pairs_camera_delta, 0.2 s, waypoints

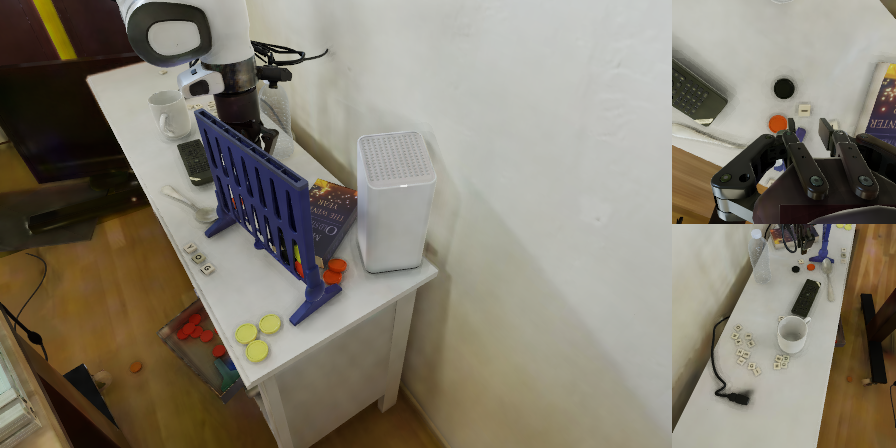R -166 -107 815, 4 77 64, 93 20 -30, 34. Camera 556, -3 -72 -69

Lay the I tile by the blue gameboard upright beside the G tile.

position x=+9 y=+6 z=+4 rotation rx=-0.6 ry=+1.5 rz=+2.5 grip=+1
